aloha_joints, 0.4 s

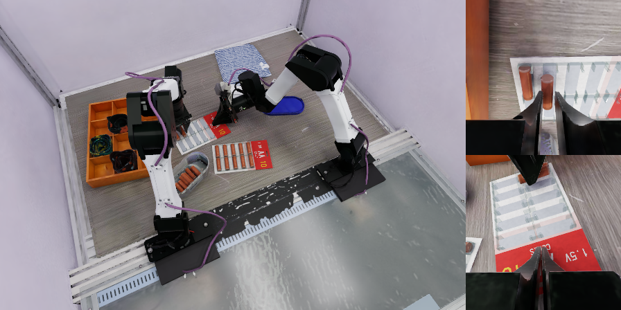R joints 28 127 59 44 -51 -12, 360 39 21, 12 96 -26, 98 -16 -13, 0. L joints -22 115 81 -41 -6 -25, 374 166 31, 26 1 -97, 9 -100 2, 13. Camera -265 248 873, 47 -21 -86, -42 -91 0
[-0.382, 2.010, 1.414, -0.716, -0.108, -0.439, 0.14, 0.493, 2.220, 1.031, 0.775, -0.895, -0.214, 0.00]

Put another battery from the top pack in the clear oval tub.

[-0.434, 1.474, 1.080, -0.753, -0.141, -0.633, 0.00, 0.492, 2.248, 1.017, 0.712, -0.874, -0.214, 0.00]
